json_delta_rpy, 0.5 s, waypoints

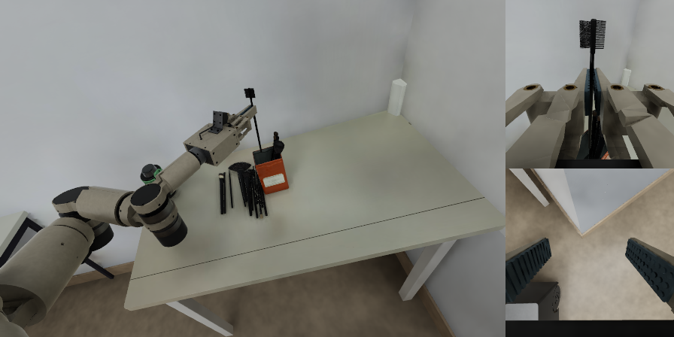R 449 -434 -203, 41 -2 -91, -1 -100 2, 76. L 695 347 304, 99 -7 -13, -7 -100 0, 4. Base. Head 32 50. Camera 297 22 624, 51 49 -70, 47 -84 -25

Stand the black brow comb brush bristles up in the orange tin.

{"right": {"position": {"x": -0.2, "y": 0.0, "z": -0.1}}, "left": {"position": {"x": -3.0, "y": -4.2, "z": -84.9}, "rotation": {"roll": 0.0, "pitch": -0.3, "yaw": -0.1}, "grip": 0.00}, "head": {"pan": -0.1, "tilt": 0.0}}
